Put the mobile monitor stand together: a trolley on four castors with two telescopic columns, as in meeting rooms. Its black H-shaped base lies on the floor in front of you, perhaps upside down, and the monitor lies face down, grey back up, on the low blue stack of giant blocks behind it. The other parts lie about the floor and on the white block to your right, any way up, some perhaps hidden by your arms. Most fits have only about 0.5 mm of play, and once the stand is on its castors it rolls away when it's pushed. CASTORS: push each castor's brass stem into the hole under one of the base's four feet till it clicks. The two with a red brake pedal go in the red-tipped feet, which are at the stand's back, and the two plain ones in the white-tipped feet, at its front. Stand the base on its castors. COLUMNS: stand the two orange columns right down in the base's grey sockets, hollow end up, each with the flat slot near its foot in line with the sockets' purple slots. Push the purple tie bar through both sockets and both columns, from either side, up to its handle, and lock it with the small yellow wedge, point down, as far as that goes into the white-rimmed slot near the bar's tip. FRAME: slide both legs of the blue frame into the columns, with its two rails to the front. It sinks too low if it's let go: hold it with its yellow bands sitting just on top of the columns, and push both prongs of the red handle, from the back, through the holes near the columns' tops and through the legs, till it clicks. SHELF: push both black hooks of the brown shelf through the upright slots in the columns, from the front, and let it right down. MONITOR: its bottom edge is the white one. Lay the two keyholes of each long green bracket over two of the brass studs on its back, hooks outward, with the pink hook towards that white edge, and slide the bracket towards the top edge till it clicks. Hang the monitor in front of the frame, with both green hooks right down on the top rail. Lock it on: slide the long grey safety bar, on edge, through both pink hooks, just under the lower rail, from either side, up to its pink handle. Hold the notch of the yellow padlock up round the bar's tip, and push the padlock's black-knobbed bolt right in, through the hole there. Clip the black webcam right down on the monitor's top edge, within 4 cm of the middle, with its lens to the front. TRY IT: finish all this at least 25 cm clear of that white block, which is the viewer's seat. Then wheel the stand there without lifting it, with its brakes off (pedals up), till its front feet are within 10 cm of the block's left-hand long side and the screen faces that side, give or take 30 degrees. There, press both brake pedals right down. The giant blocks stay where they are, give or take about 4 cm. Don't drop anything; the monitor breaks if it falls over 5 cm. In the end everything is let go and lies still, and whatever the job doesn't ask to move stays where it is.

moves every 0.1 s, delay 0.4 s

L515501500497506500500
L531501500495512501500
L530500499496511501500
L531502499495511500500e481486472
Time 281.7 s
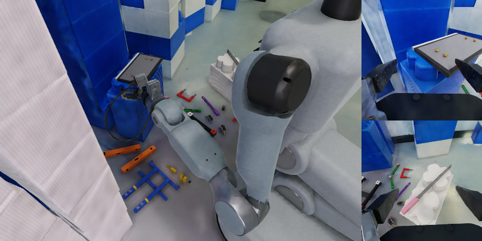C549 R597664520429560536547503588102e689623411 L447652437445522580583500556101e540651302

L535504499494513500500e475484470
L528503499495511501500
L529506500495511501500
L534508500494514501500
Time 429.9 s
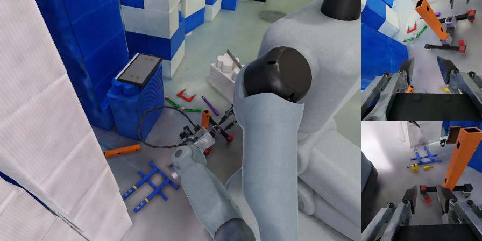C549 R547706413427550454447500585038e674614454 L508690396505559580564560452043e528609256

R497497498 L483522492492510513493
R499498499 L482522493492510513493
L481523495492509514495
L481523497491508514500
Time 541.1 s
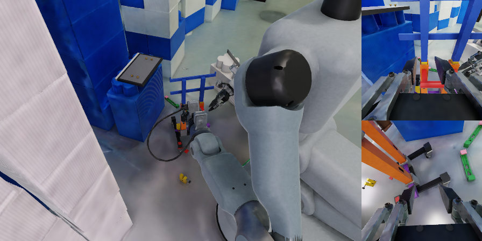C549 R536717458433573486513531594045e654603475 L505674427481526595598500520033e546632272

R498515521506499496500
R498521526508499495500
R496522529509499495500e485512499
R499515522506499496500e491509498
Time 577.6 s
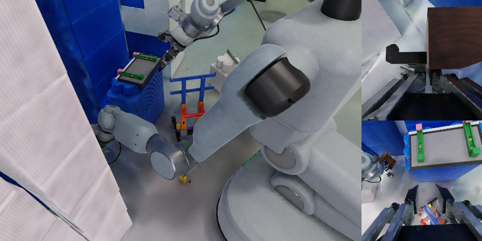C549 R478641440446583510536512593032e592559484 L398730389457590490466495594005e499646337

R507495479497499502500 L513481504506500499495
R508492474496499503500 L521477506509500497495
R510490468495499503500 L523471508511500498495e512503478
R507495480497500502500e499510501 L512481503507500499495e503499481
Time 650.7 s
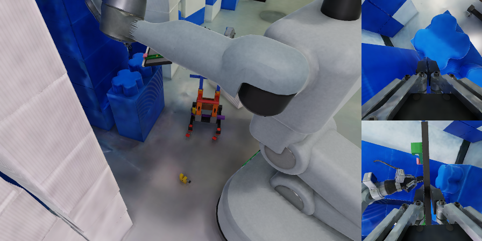C549 R491629472414523546534592518011e640645441 L442648488511591541557528422001e465558377

R510472518507497494490 L514490491499510505500e496490489
R509471518507496494490 L515492489499511505500e495491487
R513477518506492487490 L522491486499514507500
R516466529509493487490 L528488485499517509500
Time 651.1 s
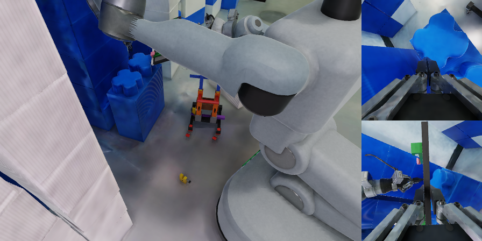C549 R496622480416534542548583529011e641638452 L445646487510592539548530417001e465556375

R514467530510493487490 L530490483499518509500
R513473528509492487490 L531493481499518508500
R512475528509492487490 L532493481499517508500
R510481528509492488490 L534494481499517508500
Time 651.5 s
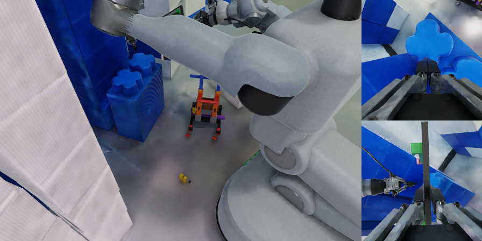C549 R502614486418545537557571540011e641627464 L452643482507593536528533410001e464549370

R507486526509490488490e508453524 L535495481500518509500e497489483
R504498524508489489490e513456520 L535497481501517508500e497493483
R501504525509489490490 L538497483501517507500
R499506514505493494490 L525498489500511504500
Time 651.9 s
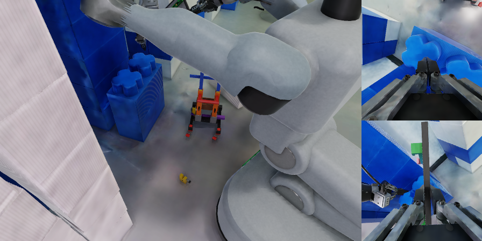C549 R507606495424557532563553557011e640613475 L463640475503594534501534406001e463542364

R497512510505493496490e515468507 L524500488501511504536
R495520508508488495490e524444511 L527500486502514507536
R501518512507493495490 L525500488500510505527
R505519506506493493490 L525501488501510505509
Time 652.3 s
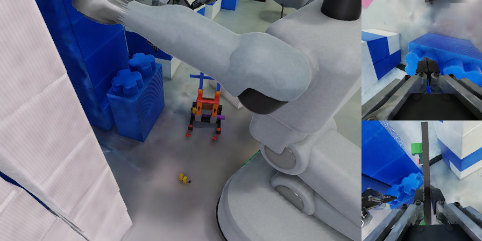C549 R508608503429565527561537570011e644599481 L476639469501594535477534409001e463538359

R504524497508489491490e506456505 L528501487502514507500e498499492
R505517501506494493490 L524502487501510504500e498501494
R510516497505495492490 L526502489501510504500
R514519490506492489490 L529502488503514506500
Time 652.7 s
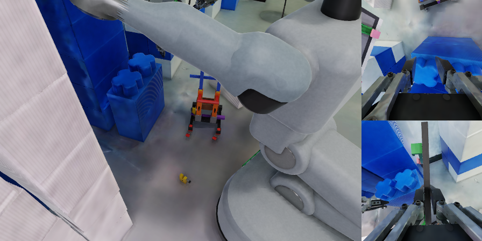C549 R507616504429567523552527581011e648585483 L484638465498593537460534415037e463535357

R512513493505494491490e500460501 L524502489502511504500
R515511491505494491490e498459499 L523503488501510504500
R519515485505493488490 L526503489503513507500
R515512486503494490490 L524504490502510505500
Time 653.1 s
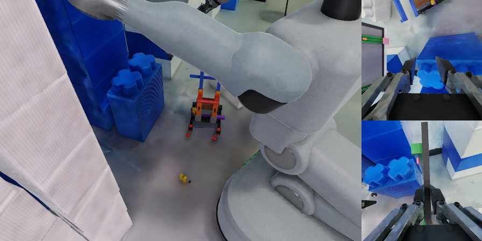C549 R511625502437575521545513588011e649571484 L495639461498591541442532425037e463534356

R515510486503495491490e491462496 L523505490501510504500e499503501
R520513483504494488490 L524504492503512506500e499503502
R518512483503494489490 L525504491503510504500
R518513483502494490490 L525505491503510504500
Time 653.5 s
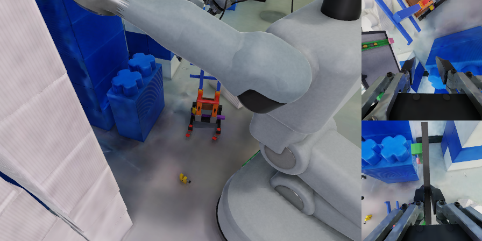C549 R518631497447582520539503592011e648555484 L504640457498590544430530435037e464533356

R520515481502494489490 L524505492503511505500
R520515479502494489490 L524506490502511504500
R519515479502494490490 L523506492503511505500
R520516476501494490490e480474492 L523507493504512506500
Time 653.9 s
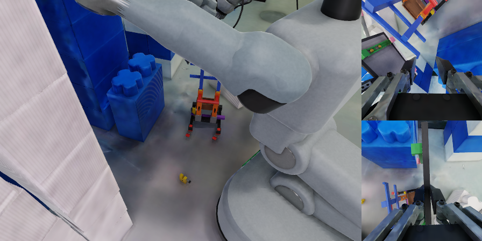C549 R525637491458589519531494595011e643542482 L512641455497587549419527448037e465533357

R517515478501495492490e480475491 L522507492503511505500
R509509478501497495490 L523509492504512505500
R504505475500498497490 L527510494505515506500e503506515
R500502483e481479489 L529514492505516507500e505507519
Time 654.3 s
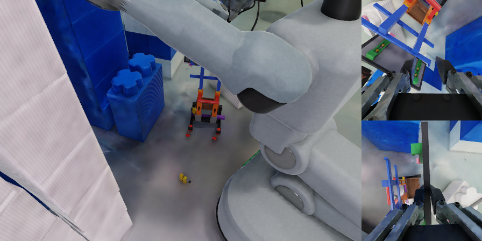C549 R534644481471594518522488597011e636532479 L521643453499584554409522465037e466532361

R499500494e483476487 L526513494506515507500
R501498503 L516510494503509504500
L512509496502508503500
Re487482488 L513508500504509504500
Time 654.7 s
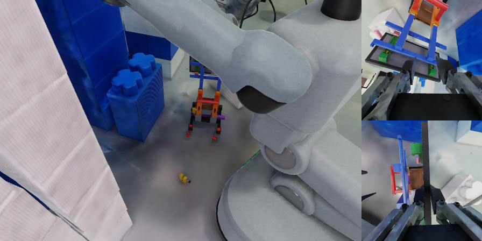C549 R536647472475595516518488598011e629525477 L531646452503579561402515486037e468533366

Re483477484 L513509498504508504500
R501498502 L508507497502505502500e498510506
L505506498501504502500e496512502
Re488486489 L505505500502505502500
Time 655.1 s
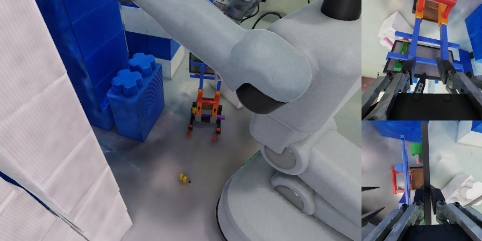C549 R536647473475595516518488598011e626519473 L538649452508575565400509501037e470534372

Re485483485 L507505501503505502500
R500499502 L505506501503505502500
L505506501502505502500
Re490490490 L503506501502504502500e496512502
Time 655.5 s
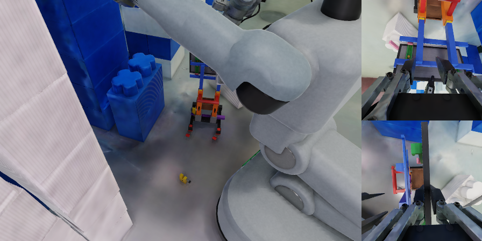C549 R536647473475595517518488598011e622514469 L541651452510573567401505510037e471537375

Re490490490 L502503500e494512499
R500498503 L500502499
hold
hold
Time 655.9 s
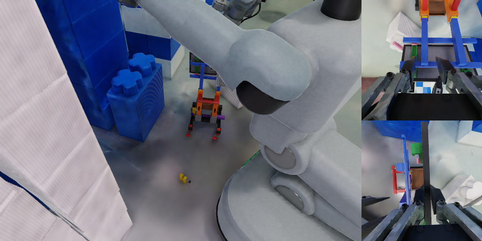C549 R536647472475595517518488598011e618510466 L543652453513570570402501518037e471538377

hold
R498499498
R498499495
R497498493e490491490
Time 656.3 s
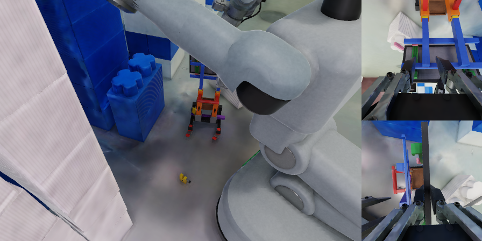C549 R536647473475595517518487598011e616508464 L544653453513571570402501518037e470541377

R498499492e489490488
R499499493
R500501492
R499500492501499500490
R499500492e491494492
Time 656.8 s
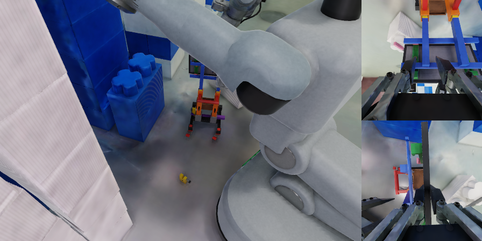C549 R535646471475595517518487598011e614506462 L543653453513571570402501517037e470541377

R499501493e492495493
R500502495
R500504497
R500505498499500500490
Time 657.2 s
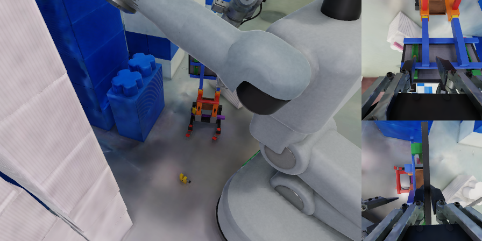C549 R535646468475595518517486598011e612504460 L543653453513571570402501517037e470541377

R501506499498500500490
R500505500498500501490
R500505501496500501490
R500504501494500501490
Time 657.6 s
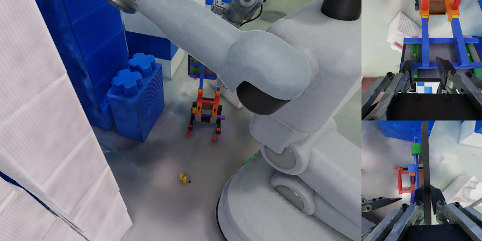C549 R535647467475595518517486598011e610504459 L543653453513571570402501517037e470541377

R501503502494501501490
R500503502494501501490e504503503
R500504502494500501490e500501502
R500503503495500500490
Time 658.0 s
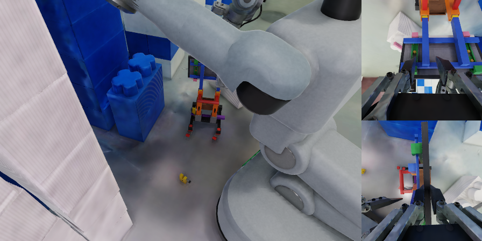C549 R535649467474596512517492598011e611506461 L543653453513571570402501517037e470541377

R501503502
R500504501
R500504500
R500504500e493498497
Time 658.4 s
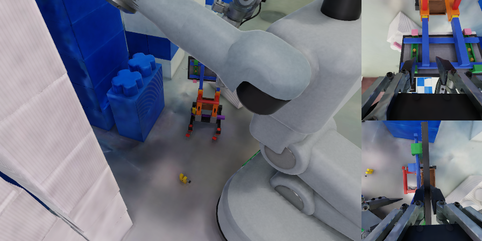C549 R535650467473596505517500599011e613507463 L543653453513571570402501517037e470541377

R501503500e494497496
R502502499
R500500500
hold
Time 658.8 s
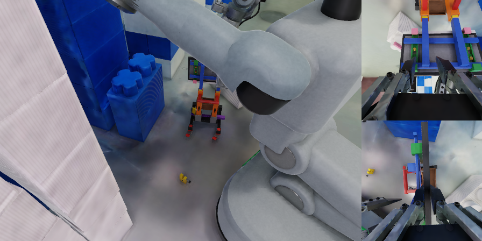C549 R534651468472596504517501598011e612507463 L543653453513571570402501517037e470541377

hold
hold
hold
R500501499500500501514
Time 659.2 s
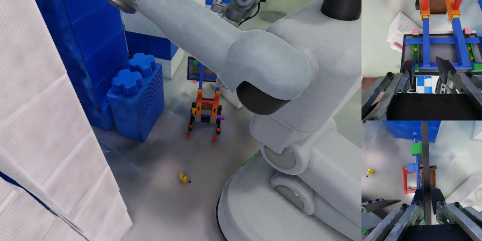C549 R534651468473596504518501598011e611506462 L543653453513571570402501517037e470541377

R500500500500500501506
hold
R502501500
R502501500
R502501500
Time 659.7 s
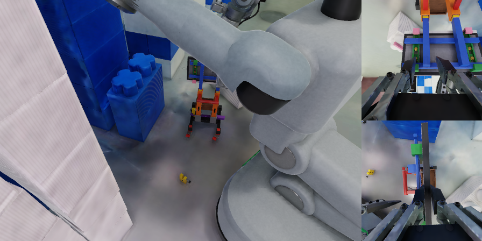C549 R533651468472596504518501598018e611506462 L543653453513571570402501517037e470540377

R507488502501501500500 L500499502494500501500
R512475505 L499498505488499502500
R515474516503504502500 L500492512490500503500
R518481526505507503500e523487485 L500492512492500502500e503497503
R519489523505506502500e516489486 L500495509493500501500e499503501
R519494524505507503500 L500495509493499501500
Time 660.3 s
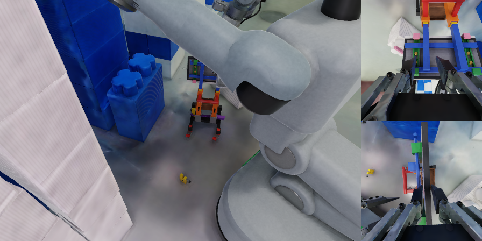C549 R536646469472596505518500598017e615504460 L543654452512578562401502516037e471539377

R521497527506509504500 L500496507491499502500
R522499526505509504500 L500495509492500502500
R520505524506510506500 L499496508497500501500e498508502
R520510527507512509500 L500497505e492514498
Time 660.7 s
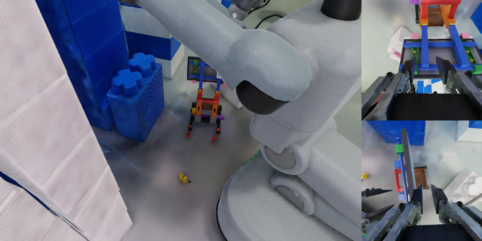C549 R542640479469594515527494596017e624501456 L543653454509585551401501516037e473537378

R516510515503508505500 L502501500
R514517512502508506500
R511521519505510511500e517528525
R516532516503512511509e518538533 Le494509498
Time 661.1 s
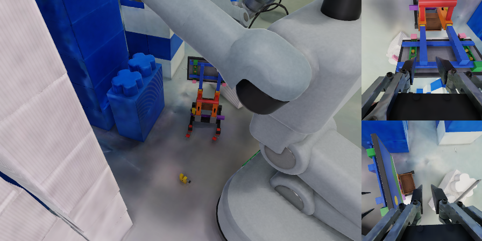C549 R549641491462588529542488590017e632503457 L543651456507589545401500516037e474537380

R513534513502513512509 Le493512497
R512535512503513512507
R514537510503513511500
R517538507502513510500e509554529
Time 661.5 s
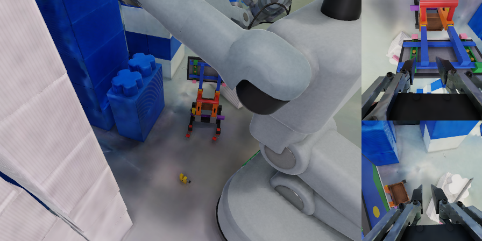C549 R553648499455580541556489582019e637512465 L543651456507589546401500516037e473539380

R519538505502513510500e515559525
R514526502500508506500 Le495509498
R517525498500508504500 Le494511497
R519523502503511506500e511545510
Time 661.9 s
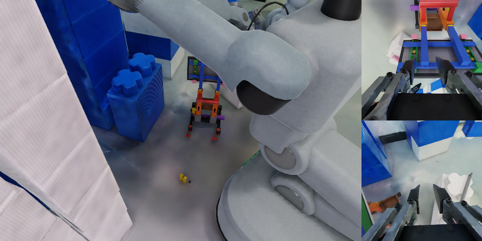C549 R557660505451568554571496570026e639529477 L543652456508589545401500516037e471542379

R524529496501510503500e517548508
R525526495502510503500
R525524494503510503500
R529528491502510501500e524549497 Le496508498
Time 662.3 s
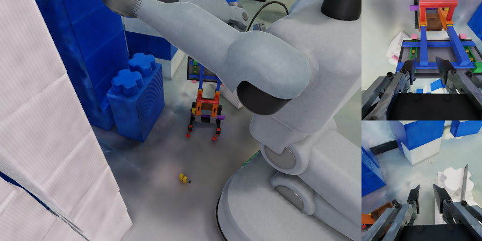C549 R564669507452561564580501559026e643546483 L543652456508589545401500516037e470544379

R531525491502511501500e536552490 Le496509498
R533525490502511501500
R529523489502509501500
R520516492501506500500e519528488
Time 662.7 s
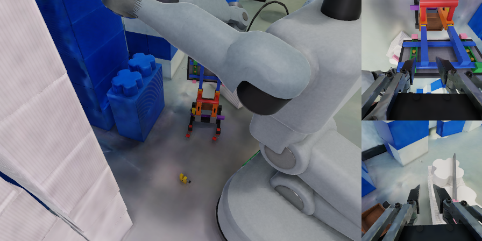C549 R573678505459556572588502548026e648564484 L543651457507589546401500516037e470545379

R517513493500505500500
R515510494501505500500
R516511494501505500500 Le496508498
R513510494501504500500e512517490 Le496509498
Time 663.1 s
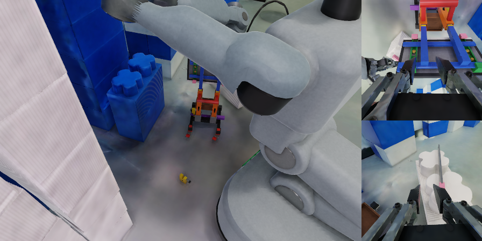C549 R584686502468553579593502537026e657580480 L543652456508589545401500516037e469547378

R512508496501503499500
R509506497500502499500
R507505497500502500500
R506504497e509511492
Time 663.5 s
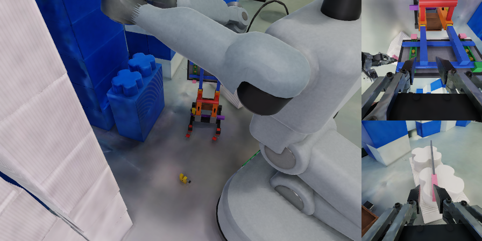C549 R589689500472551582595502531026e661587477 L543652456508589545401500516037e468548378

R507505497501502500500e510511491
R508505498
R505504498 Le497506498
R502501499 Le497506498
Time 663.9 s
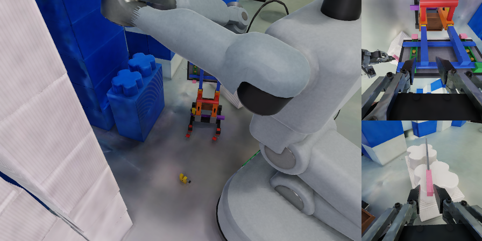C549 R591691499474551582596501529026e663590475 L543652456508589545401500516037e468549378

hold
hold
hold
hold
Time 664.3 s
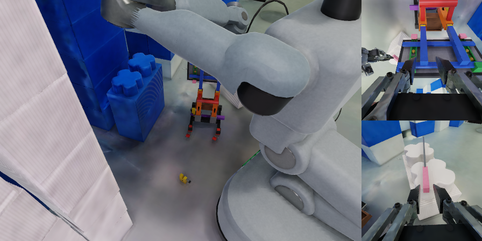C549 R593692498476550583596501528026e665592473 L543652456508589545401500516037e468550378

R498505507500502500500 L501508503
R496508512 L502515505
R494506511e504506495 L503515503500499499500
R496504511e509506492 L502513503e499515504
R500506509 L502511504e499515503
R500505509 L502510504
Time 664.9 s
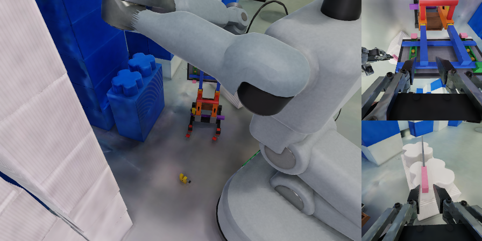C549 R593694500477550583597501526026e665593473 L543654458508589546401500516037e468553379

R499504505 L502506503
R498503504e508506493 L502506502
R497504505e510507491 L502507502
R501504506 L501508503e499512502
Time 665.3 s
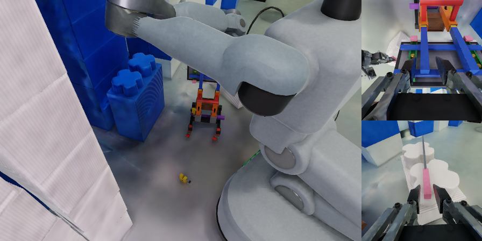C549 R592696504477550584597501526026e667595471 L543658459508588546401501515037e468557381

R500504506 L501508503e499514501
R499503504 L502505501
R499502502499500500474e504503495 L501502501500500500462
R499501500499500500474e505503495 L501500501500500500462
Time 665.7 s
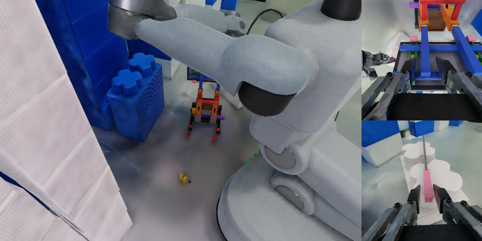C549 R591697506477550584596501526026e668596470 L544660461508588546401500515037e468559382

R502501500500501500484 L501500500500500500474
R500501499500500500487 L501500500500501500484
R499501499500500500487 L501500500500501500484
R499501500500500500487 L500500500500500500484
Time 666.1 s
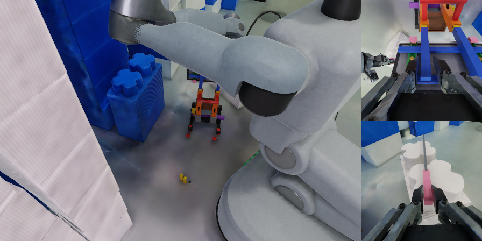C549 R591697507477550583597501526014e669597469 L544662461508588546401501515016e468562382

hold
hold
hold
hold
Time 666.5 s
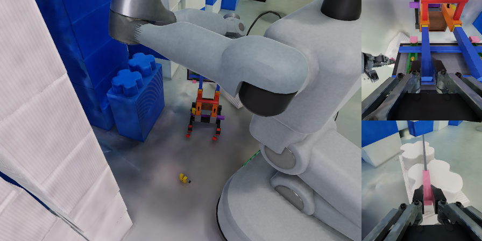C549 R591697507477550584597501526014e671595468 L544662461508589546401501516016e468562382

R500485497499498500490
R502469495
R509460487500492501490
R512461477500486501490
R523469469499484500490
R524473464499482500490
R526481466499483500490
R524486469499485500490
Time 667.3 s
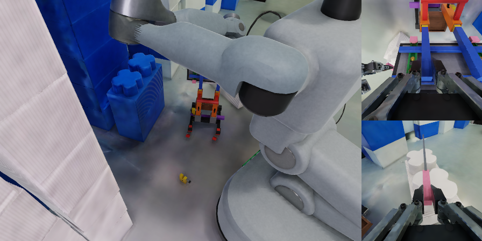C549 R594684502467550580593501537014e679583464 L544662461508589546401501515016e468562382

R518491477499489499490
R519492477499488499490
R519491473500485501490
R521495480500489499490
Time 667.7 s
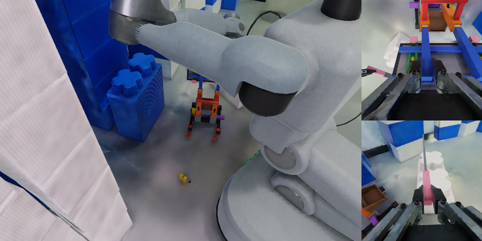C549 R602675489447550569580503560014e689563456 L544662461508588546401501515016e468562382

R520497479499489499490
R520494475500485500490
R519495484501490500490
R519497484501490500490
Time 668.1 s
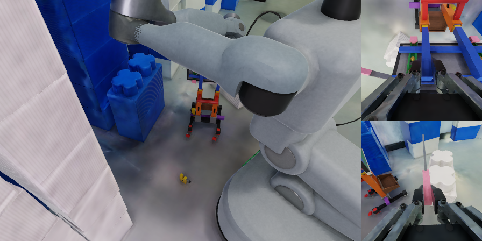C549 R608672479436551557568503573014e692551448 L544662461508588546401501515016e468562382

R518496475500485501490
R519498484501490500490e514497463
R518501485501490500490e513504464
R516503479500487501490
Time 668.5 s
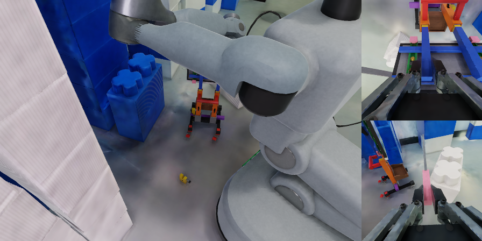C549 R614671468425551542552505586014e696545437 L544662461508588546401501515016e468562382

R518504484501490500490
R513505487501491500490e509511474
R509505488501492501490e509514476
R507505492501494501490
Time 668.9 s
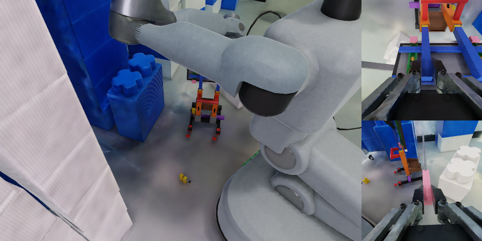C549 R622671458418551527534506594014e701545423 L544662461508588546401501515016e468562382

R506504493501495501490
R504504494500495500490e505510483
R499502498
R494500502
